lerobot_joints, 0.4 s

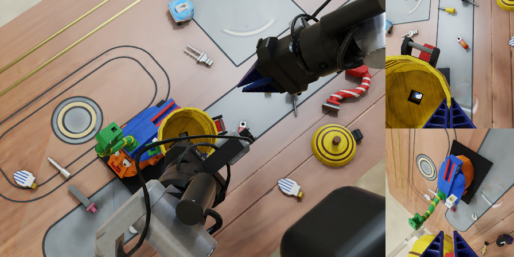R joints -63 -89 21 -115 -110 68 21, 407 -157 278, 45 49 -75, -74 -28 -62, 13. L joints -95 64 -41 -122 97 76 93, 342 -11 280, 30 -56 -77, -95 -7 -32, 4. Camera 142 183 1201, 26 -21 -94, -63 -78 0
{"right_j1.pos": -63.1, "right_j2.pos": -89.0, "right_j3.pos": 21.5, "right_j4.pos": -114.9, "right_j5.pos": -110.0, "right_j6.pos": 68.3, "right_j7.pos": 21.5, "right_grip.pos": 12, "left_j1.pos": -95.0, "left_j2.pos": 63.9, "left_j3.pos": -41.4, "left_j4.pos": -121.9, "left_j5.pos": 96.9, "left_j6.pos": 76.3, "left_j7.pos": 92.6, "left_grip.pos": 4}

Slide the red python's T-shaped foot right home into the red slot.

{"right_j1.pos": -22.5, "right_j2.pos": -103.6, "right_j3.pos": -7.0, "right_j4.pos": -118.4, "right_j5.pos": -122.3, "right_j6.pos": 52.6, "right_j7.pos": 5.0, "right_grip.pos": 11, "left_j1.pos": -102.5, "left_j2.pos": 59.7, "left_j3.pos": -40.0, "left_j4.pos": -109.8, "left_j5.pos": 101.2, "left_j6.pos": 84.1, "left_j7.pos": 93.0, "left_grip.pos": 0}
